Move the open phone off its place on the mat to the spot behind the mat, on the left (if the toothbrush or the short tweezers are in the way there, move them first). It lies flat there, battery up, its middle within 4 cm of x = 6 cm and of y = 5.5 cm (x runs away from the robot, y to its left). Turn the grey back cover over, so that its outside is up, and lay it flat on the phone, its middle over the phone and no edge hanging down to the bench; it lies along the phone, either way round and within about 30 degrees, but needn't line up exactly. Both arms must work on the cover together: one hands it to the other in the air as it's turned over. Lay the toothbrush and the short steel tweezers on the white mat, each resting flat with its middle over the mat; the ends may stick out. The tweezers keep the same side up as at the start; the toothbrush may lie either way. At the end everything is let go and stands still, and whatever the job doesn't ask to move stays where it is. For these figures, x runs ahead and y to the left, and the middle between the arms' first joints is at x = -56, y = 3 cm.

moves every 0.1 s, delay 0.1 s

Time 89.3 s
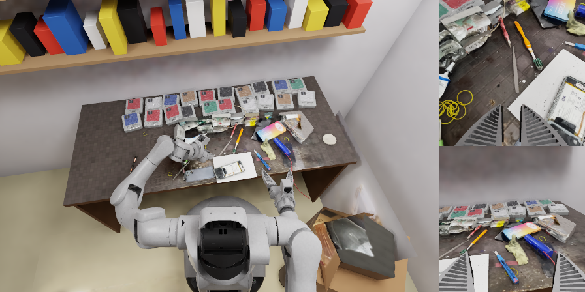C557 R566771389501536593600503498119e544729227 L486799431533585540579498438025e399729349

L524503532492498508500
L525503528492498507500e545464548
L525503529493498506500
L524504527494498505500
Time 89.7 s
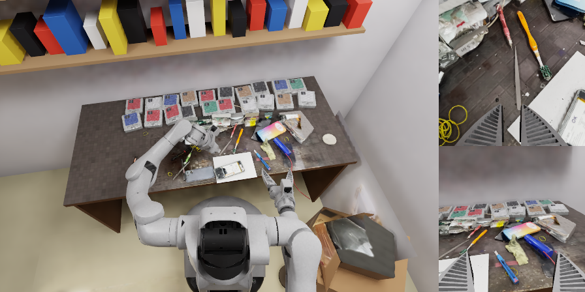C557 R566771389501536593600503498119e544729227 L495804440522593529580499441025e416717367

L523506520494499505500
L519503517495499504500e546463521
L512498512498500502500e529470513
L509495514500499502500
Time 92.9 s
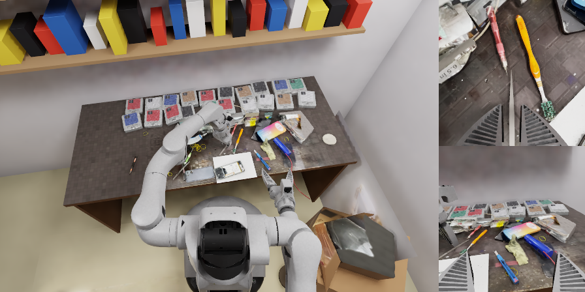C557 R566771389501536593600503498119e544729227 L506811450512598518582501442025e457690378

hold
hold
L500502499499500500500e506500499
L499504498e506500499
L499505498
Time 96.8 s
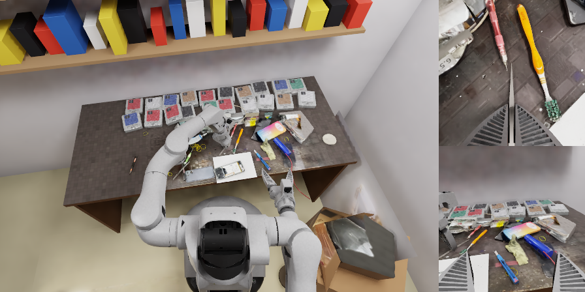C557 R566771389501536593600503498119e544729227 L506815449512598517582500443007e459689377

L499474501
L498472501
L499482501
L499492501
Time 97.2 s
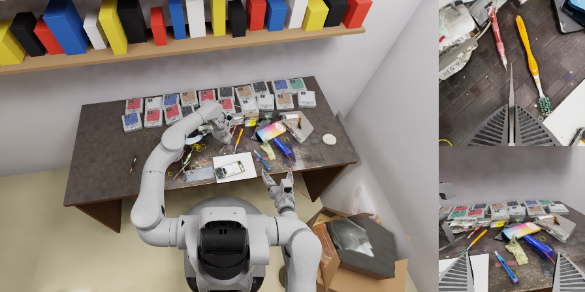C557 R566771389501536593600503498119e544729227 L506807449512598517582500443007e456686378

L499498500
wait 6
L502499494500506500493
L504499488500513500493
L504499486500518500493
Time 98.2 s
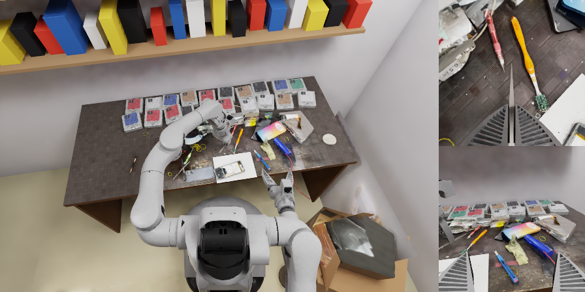C557 R566771389501536593600503498119e544729227 L506806446513598515577500436007e454684378

L505498486500519500493
Re508500498 L505497485500519500493
Re509500498 L505497485501519500493
L506497485501519499493
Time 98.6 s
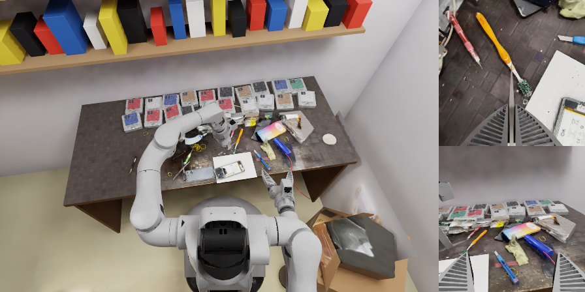C557 R566771389500536593600503498119e545729226 L508806439516598511556500417007e451680378

L506497485500520499493e496485498
L506497486500520500493e499486498
L508495487501520500493
L507501485501518499493
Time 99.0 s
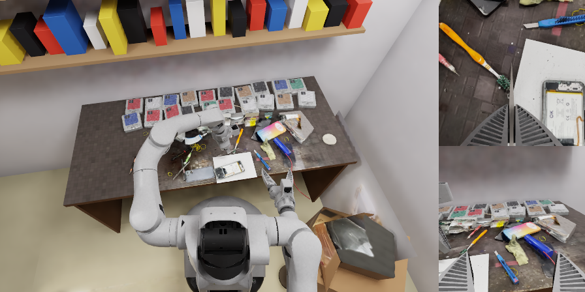C557 R566771389500536593600503498119e546729226 L510806433519598506531499405007e449676377

L505505486501517499493
L503513492500511500493
L503519497500505500493
L502519499
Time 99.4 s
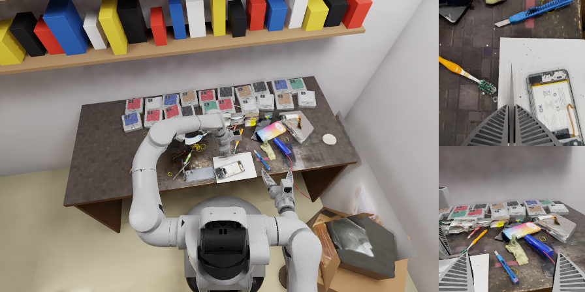C557 R566771389501536593600503498119e546729226 L512810429520598503516500401007e448676377

Re506500499 L501516499
Re506500499 L500509501
L500504500
R494505510495497499460
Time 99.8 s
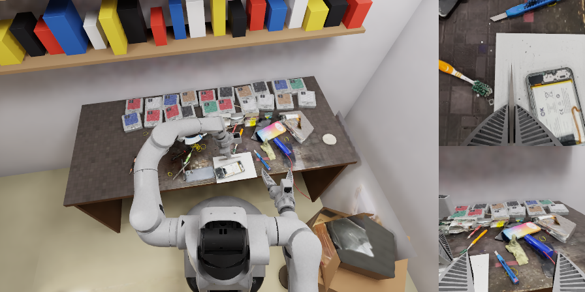C557 R566771389501536593600503498119e549733229 L512813429520598503516499401007e449679378

R488509520490493498460
R481506530489491498460 L500501501500500500515
R480504535489492498460 L500501501500500500515
R483502531491493498462 L500501501500501500514
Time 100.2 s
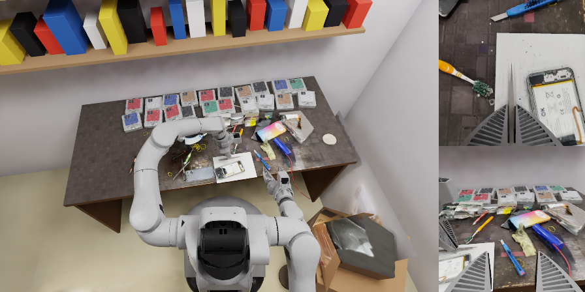C557 R560778396493552585600502507043e555752245 L512813429520598503516499401018e449678378

R485502533495495498486e539546583 L499492499
R491497524496497498500 L499491499
R493506524491498497500e584511584 L498485500
R489511528486497496500e630481592 L498480499
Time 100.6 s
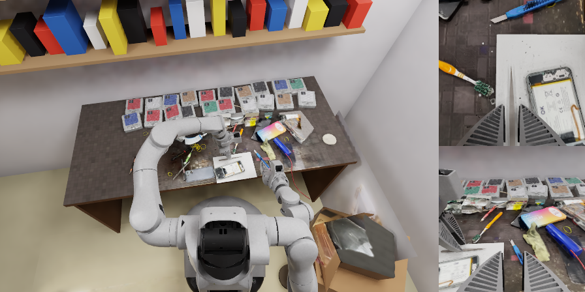C557 R554779404488557581599503512028e570765270 L511811429520598503515500401020e448676377

R488514536482498496500e703396613 L490483495500499501500
R491520540478501495500e705352636 L480490491500499502500
R508538538471507493500e674339649 L475494490500499503500e476495499
R546551529469516489500e636342630 L484496495e484499500
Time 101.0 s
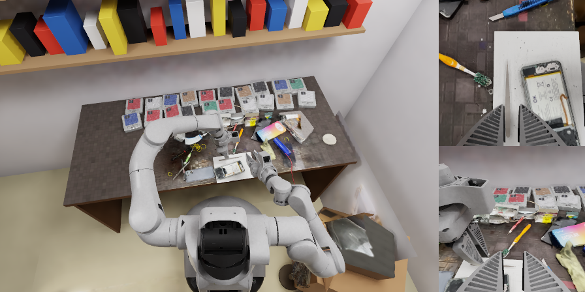C557 R523772412465554577593511535028e598756291 L506806426518598503515500401020e444673377

R597556529472525483500e601356595 L492500498
R629546534479531480500e569381556 L498501500
R619522534489528483500e540417525
R568492528500515491500e516460507
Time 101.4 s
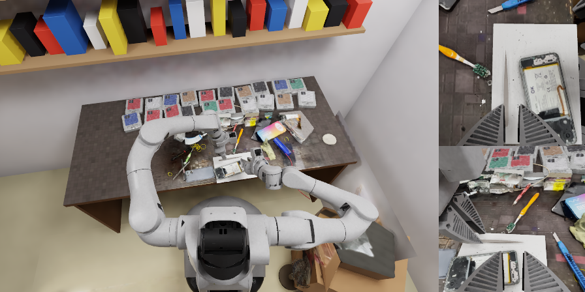C557 R543788416487576564599505515028e621730315 L504806425517598503516500401020e441672377

R517491513501504497500 L497499500
R498506515495502501500 L483499494499499501540
R498501516496504499500 L484499494499499501540
R493494528497505498500e496462547 L478499491500499502540
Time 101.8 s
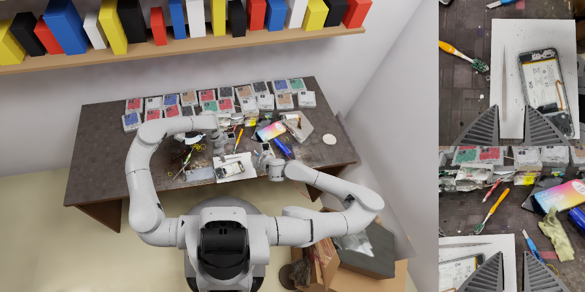C557 R544793418489580559599505512028e623721322 L500806424516599502516500401056e438672376

R491491539496508498500e487435572 L472499486500499503524
R494489541496508497500e485440568 L477499489499499503514
R496490548495510496500e477438574 L477498490499499502500
R499492553494512495500e469442575 L471499486499499503500
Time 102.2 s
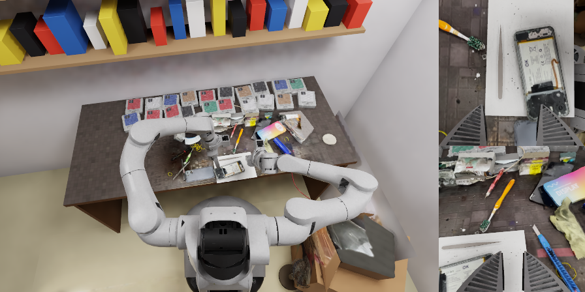C557 R538797422490585552600508506028e619712337 L491806419513599502517500401079e431670375

R497492557495513495500e462453570 L465499484499499504500
R494483547500507497500 L477498489e481499495
R489499526497505499500 L477498489499499502500e479500494
R490512520492508500500 L470500485499499503500
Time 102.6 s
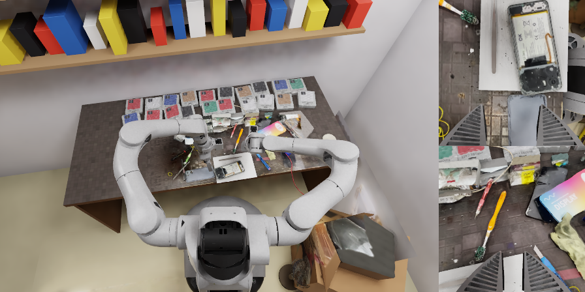C557 R536796438500589546600504492028e607700357 L480805414509600502518500402079e424668373

R487514524491509500500e461489534 L465500482499499503500
R492511514494506499500e472485523 L477498491
R490505521496506499500 L477501491500499502500
R489509523494508500500 L473504489500499503500
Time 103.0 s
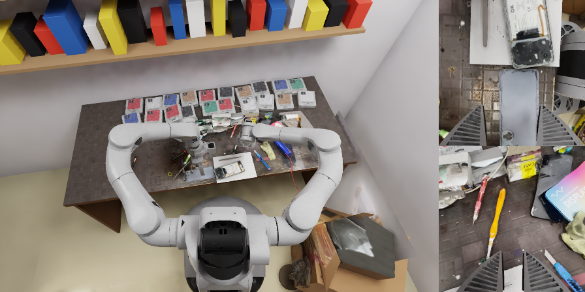C557 R532801446504593537598503480028e595698367 L470806409505600500518499402079e417667370

R488513520493507500500 L472504488500499503500
R491514513493505499500e465501515 L477503491
R495509506496503499500e477496510 L486501495500499501500
R496504509498502499500 L491502497e499496498
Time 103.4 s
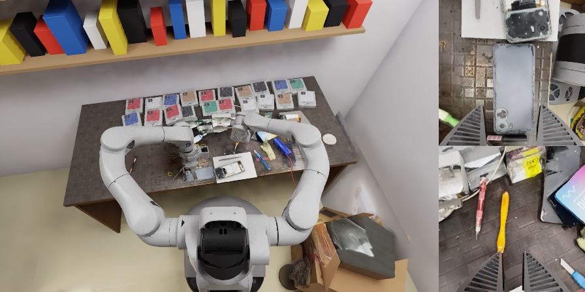C557 R528806452507595529596502473028e583700373 L461808405502600500519500402079e412667368

R497504509497503500500 L491505496500500501500e500497499
R497507506496503500500 L493504496
R497507504497502500500 L494503496
R498506503497502500500 L495503498500500501500
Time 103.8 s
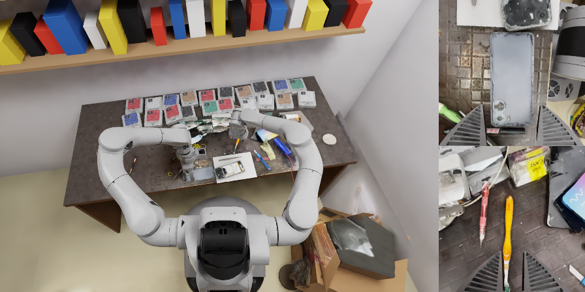C557 R526807456508596527595501469028e576701375 L457810403501600500519500402079e411666367

R498505501498502500500 L496502499
R499505501498502500500 L495503498
R499505501 L495503497
R500504501498502500500 L496503497
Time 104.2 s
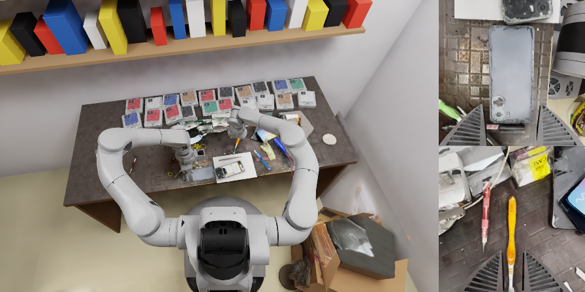C557 R525809458508597525595501467028e572703376 L455811402500600500520500402079e410667367

R499503500 L497503498
R501502499 L499501499e503497501
R501502497 L500500500e504497501
R502501497 L502498502
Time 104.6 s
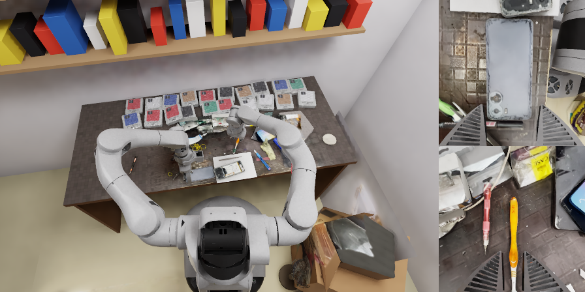C557 R524810458508597524594501466028e570705376 L454811401500600500519500402079e410667366

R502501498
R502501498
R502500498
R502500498
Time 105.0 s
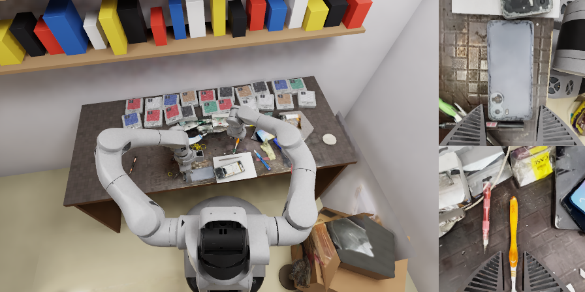C557 R524810458508597524594500466028e570705376 L454811402500600500519500402079e410666366

hold
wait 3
R500502500
R499504500
R499506500
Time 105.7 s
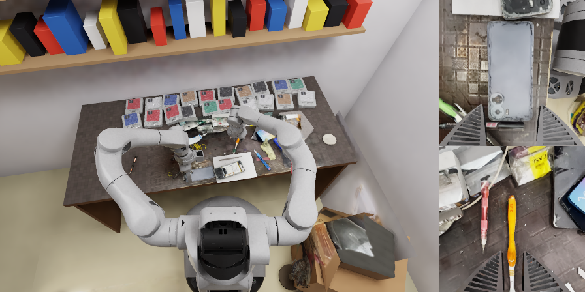C557 R525810458508597523594500466028e570705376 L454811402500600500519500402079e410666366

R498507501
R499507501e494510499
R500507501e495510499
R502508499
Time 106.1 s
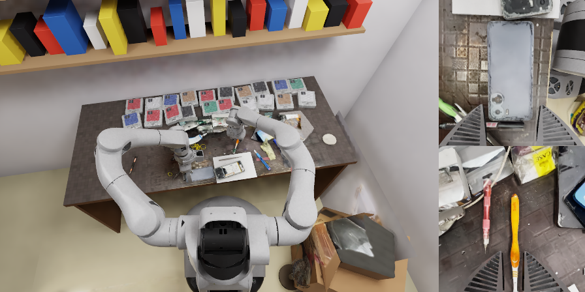C557 R524812458508597523594501466028e569707376 L454811402500600500519500402079e410666366

R502507500
R500504501
R500503501
R500503501
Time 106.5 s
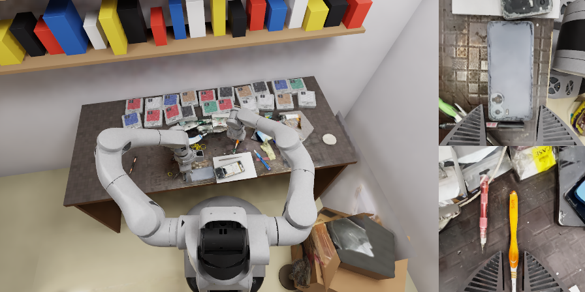C557 R524814458508597523594500466028e568709375 L454811402500600500519500402079e410666366

R501503501
R501503501
R501503502
R501503501
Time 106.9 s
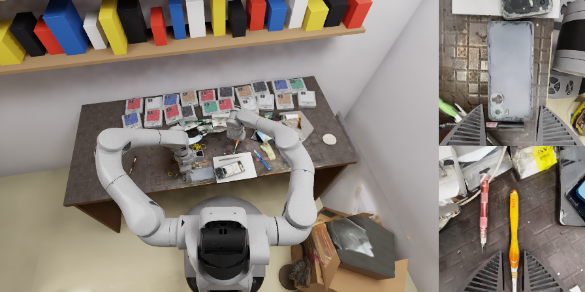C557 R524815458508597523594501466028e568709375 L454811402500600500519500402079e410666366

R501503501
R501503501e496506499
R502504501
R503505499
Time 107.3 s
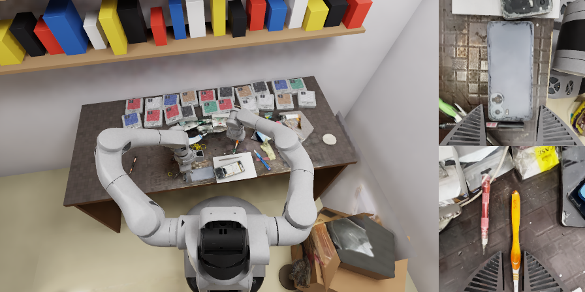C557 R523816458508597523594501466028e568710375 L454811402500600500519500402079e410666366

R503503500
R500500500
hold
hold
hold
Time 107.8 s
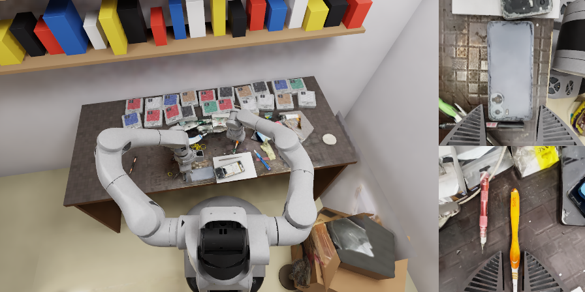C557 R523816458508597523594500466028e568711375 L454811402500600500519500402079e410666366

R500500501500500500472
R500500501500500500472
R500500500500500500487
R500500500500500500487
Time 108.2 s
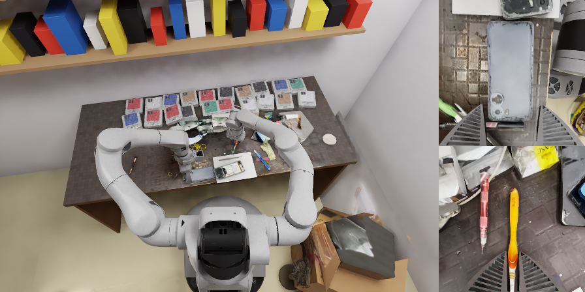C557 R523816458508597523594500466013e568711375 L454811402500600500519500402079e410666366

R501500500500500500487
R501492501
R501485501
R499477501
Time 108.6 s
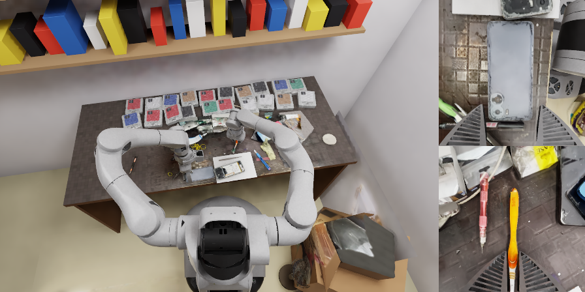C557 R524814458508597523594500466013e568710375 L454811402500600500519500402079e410666366

R499475501
R499483502
R500492502
R500497501
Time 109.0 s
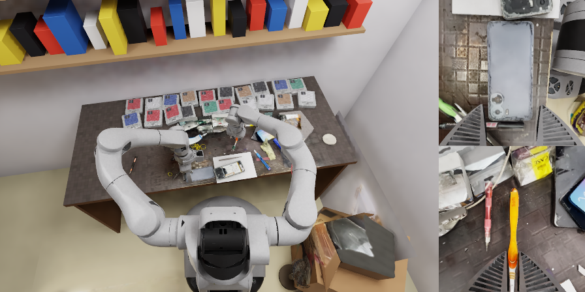C557 R524808458508597523594500466013e570707376 L454811402500600500519500402079e410666366

R500498501
R499498501
R499498501
hold
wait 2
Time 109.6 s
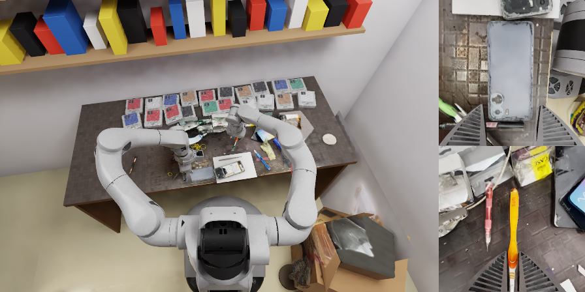C557 R523807458508597523594500466013e572706375 L454811402500600500519500402079e410666366

hold
R506499486500495500490
R511498472500490500490
R515499474500490500490
R515498475500491500490
R516499469500489500490
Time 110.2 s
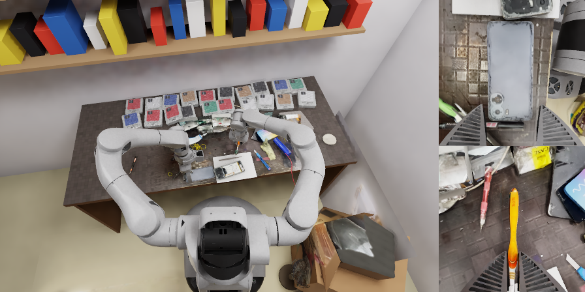C557 R527807447504597523598501479013e583701373 L454811402500600500519500402079e410666366

R517499465500487500490e536477486
R512499478500492500490e522477492
R509493482501492500490
R511495474501489500490
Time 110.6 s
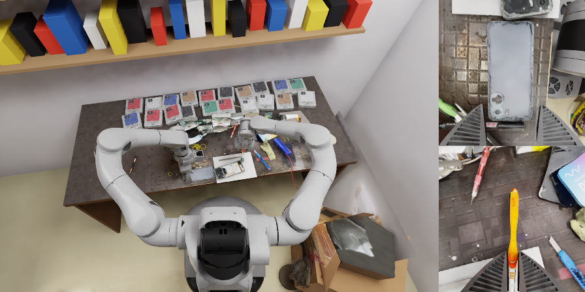C557 R531806437501597524600501493013e594695368 L454811402500600500519500402079e410666366

R515498465500487500490
R510499477500492500490e517483489
R510502477500492500490e515483489
R510500474501489500490
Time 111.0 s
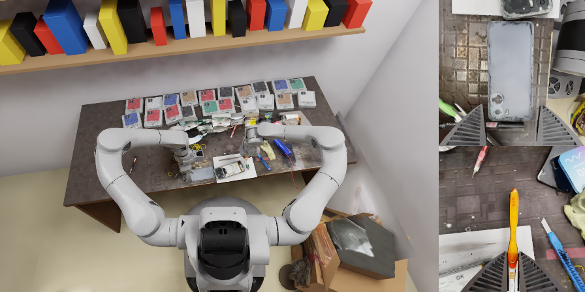C557 R536807426498597524600500507013e602691363 L454811402500600500519500402079e410666366

R509501476500491500490
R505511487499496500490
R503521495
R503523495
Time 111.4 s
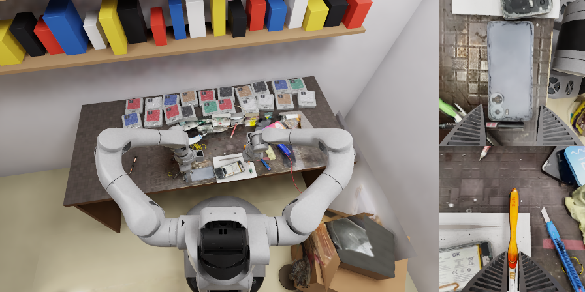C557 R538809420496597524599500515013e606689360 L454811402500600500519500402079e410666366

R501518496e497500503
R501510497e497496502
R500502500
hold
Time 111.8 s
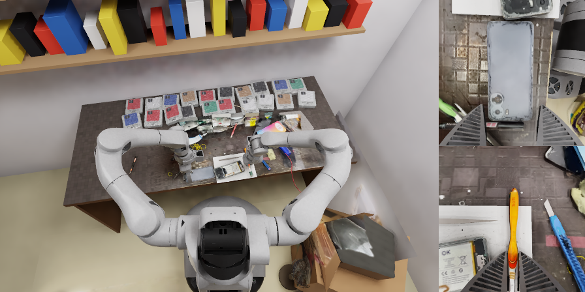C557 R538814419497597524599500515013e605690361 L454811402500600500519500402079e410666366

R500502498
R500502498500500500515
R500501499500500500515
R500501499500499500514
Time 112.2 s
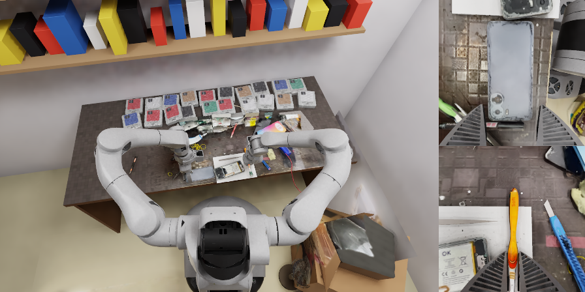C557 R538814419496597524599500515024e605690361 L454811402500600500519500402079e410666366

hold
hold
hold
hold
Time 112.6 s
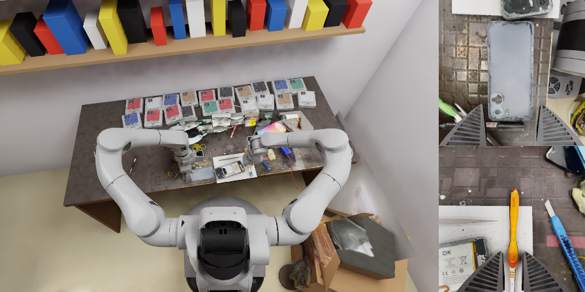C557 R538814419496597524599500516027e605689361 L454811402500600500519500402079e410666366

R500487500
R499475500500498500500
R494477500500491501500
R489484500501485501500
R488492498501481500540
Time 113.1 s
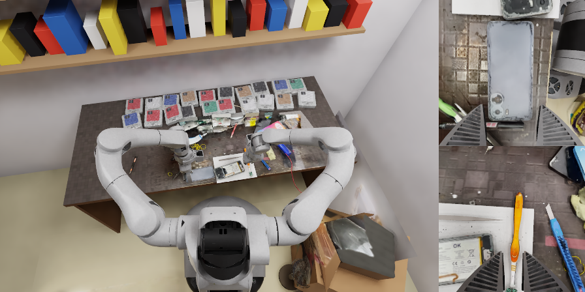C557 R537807418493597523596500527027e605686360 L454811402500600500519500402079e410666366

R487496498501480500540
R487499498500479500540
R487499498500480500530
R488499497500480500519
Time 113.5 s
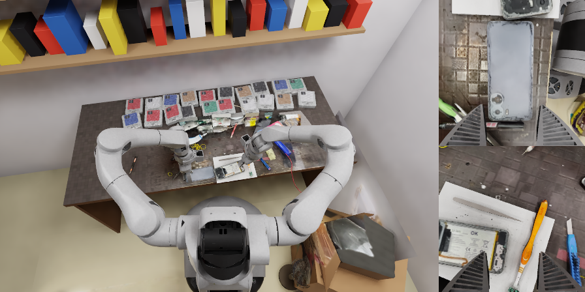C557 R532807417487597520584500554085e604684361 L454811402500600500519500402079e410666366

R487499497500480501507
R487499497500480501500
R487499497500480500500
R487499497500479500500e495505505
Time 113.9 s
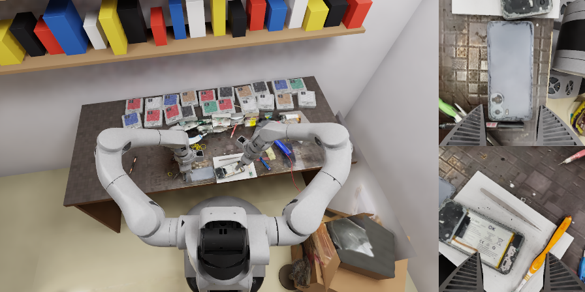C557 R527807415481597515565501576091e602684363 L454811402500600500519500402079e410666366

R486499497501479500500e495506504
R488503493499481500500
R486502493499480501500
R486501496500480501500
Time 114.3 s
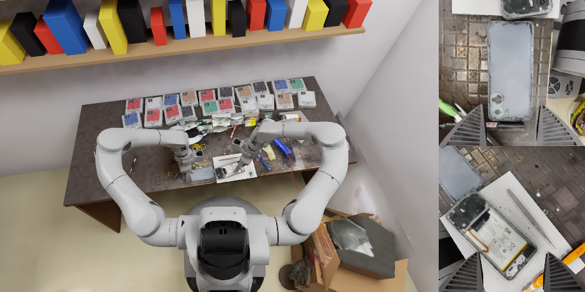C557 R522807414477597509540501592091e599684365 L454811402500600500519500402079e410666366

R486501496500480501500
R486500497501480500500
R486500497501480500500
R485499497500479501500e492503505
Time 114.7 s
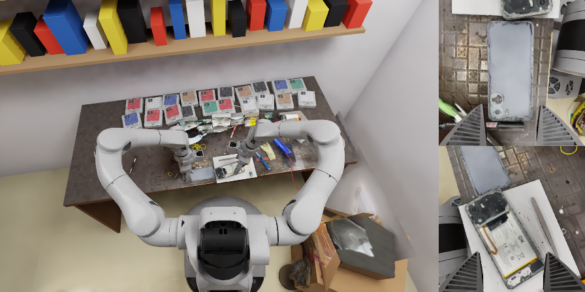C557 R518808412476597503512500599091e596683367 L454811402500600500519500402079e410666366

R485499497500479501500e492505505
R488501497500488501500
R489501496500490501500
R490501497500488501500
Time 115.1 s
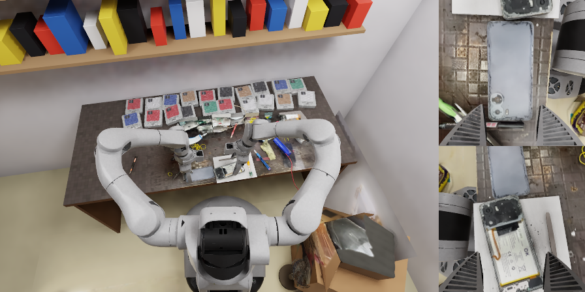C557 R514808411475597498491500600091e593684369 L454811402500600500519500402079e410666366

R491501496499488501500
R493501497499492501500
R494501497500493501500
R494502497500491500500
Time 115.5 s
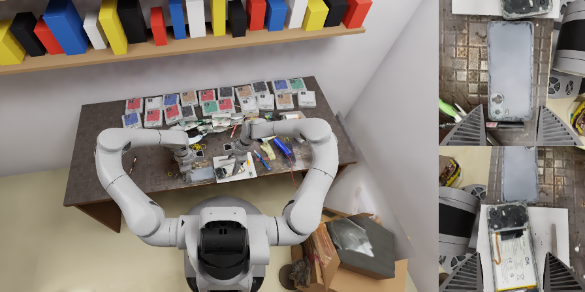C557 R512808410475597494478500598091e591684370 L454811402500600500519500402079e410666366

R492502497500490500500
R492502497500490501500
R495502496499494501500
R497501497
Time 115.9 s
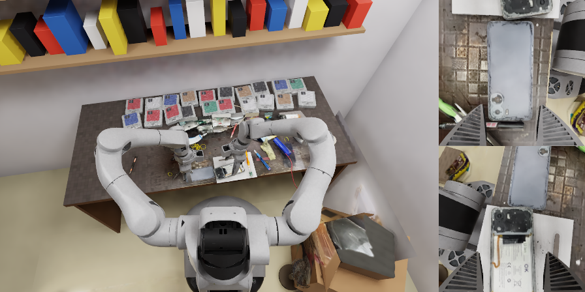C557 R510808410476597492467500594091e589684371 L454811402500600500519500402079e410666366

R498501498
R498501499
R498501499
hold
hold
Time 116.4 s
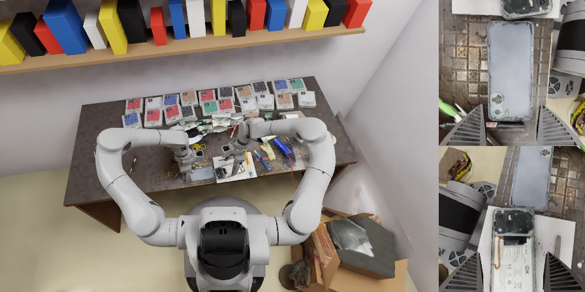C557 R510808409476597491466500594091e589685371 L454811402500600500519500402079e410666366

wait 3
R500502500
R500504500
R500506501
R500506501
R501506501
R501507501
